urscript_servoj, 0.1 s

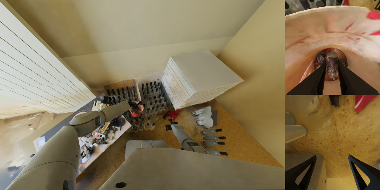R joints -5 -8 3 29 -2 -34 8, 323 -319 -153, 0 1 -100, 0 -100 -1, 89. L joints 40 31 -88 -59 34 21 25, 524 107 50, 11 -40 -91, -91 -40 7, 29. Torso joints -382. Base. Camera 162 62 1002, 51 -1 -86, -1 -100 1
servoj([-0.0901, -0.1460, 0.0507, 0.5136, -0.0408, -0.6019, 0.1313]) # right
rq_move(2) # right
servoj([0.6931, 0.5332, -1.5275, -1.0220, 0.6019, 0.3601, 0.4363]) # left
rq_move(172) # left
set_torso([-0.382])
set_base([0.000, 0.000, 0.0000])

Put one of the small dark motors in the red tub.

servoj([0.6852, 0.5209, -1.5327, -0.9978, 0.6019, 0.3470, 0.4393]) # left
rq_move(255) # left
set_base([0.000, 0.000, 0.0002])
